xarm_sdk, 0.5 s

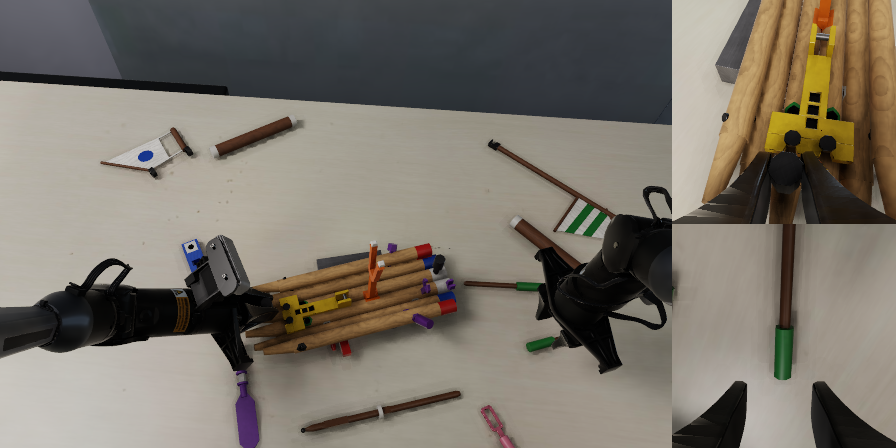R 295 -295 68, 0 3 -100, -93 -36 -1, 34. L 287 100 61, 39 -66 -64, -86 -51 0, 16. Camera -8 -31 734, 55 6 -83, 10 -99 0
right.set_servo_cartesian([294.5, -295.2, 68.4, -179.5, 1.5, -68.8])
right.set_gripper_position(301)
left.set_servo_cartesian([286.8, 99.9, 60.6, 179.8, -50.0, -59.3])
left.set_gripper_position(137)

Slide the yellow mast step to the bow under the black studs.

right.set_servo_cartesian([294.5, -295.2, 68.3, -179.5, 1.5, -68.8])
right.set_gripper_position(306)
left.set_servo_cartesian([300.3, 87.2, 64.4, 179.9, -50.5, -62.9])
left.set_gripper_position(0)
